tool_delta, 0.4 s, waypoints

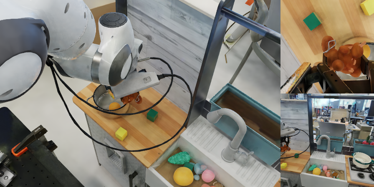R -36 818 590, 9 99 5, -93 11 -36, 55. Camera 1078, 0 81 59, 100 0 0

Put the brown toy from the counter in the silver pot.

R452539493501503508460
